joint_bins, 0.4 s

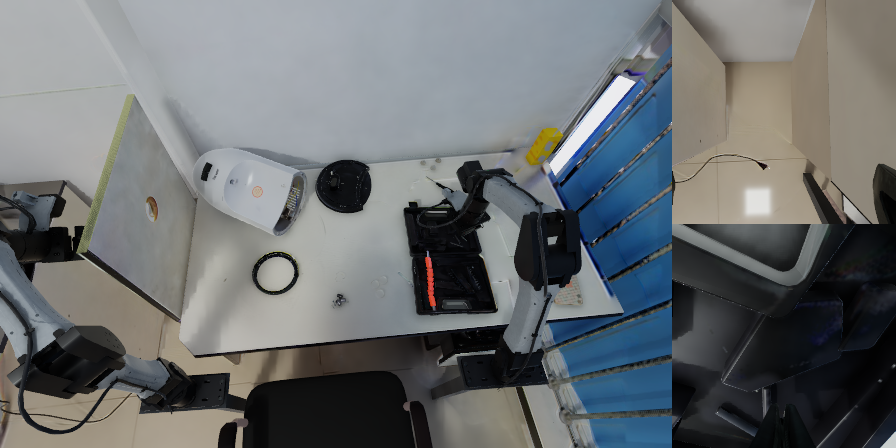R joints 3 118 89 -62 0 -16, 382 -376 37, -2 0 -100, 34 -94 0, 4. L joints 42 90 110 -89 19 37, 273 568 300, 47 -1 -88, 0 -100 1, 98. Camera -102 15 956, 51 -2 -86, -6 -100 -1

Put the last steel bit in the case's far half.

128 128 127 129 128 128 3 128 128 128 128 128 128 255
